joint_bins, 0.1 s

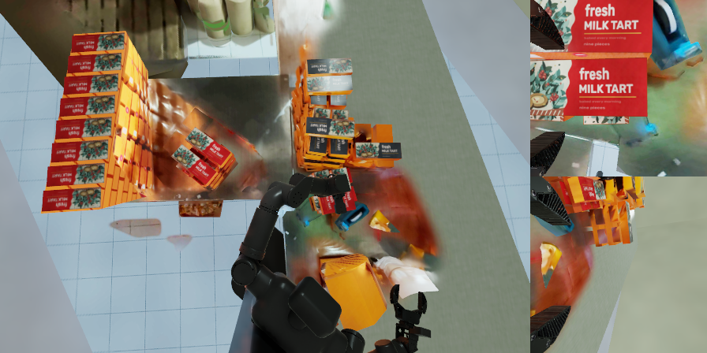R joints 33 -20 -43 -116 -30 16 49, 374 -434 352, 89 38 -24, 38 -92 -4, 105. L joints 80 162 45 -77 26 10 -49, 509 119 211, 0 0 -100, -79 61 0, 105. Camera 182 285 1615, 12 10 -99, 64 -77 0

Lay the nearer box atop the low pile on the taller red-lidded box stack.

128 128 128 128 128 128 128 255 130 129 128 130 127 127 129 255
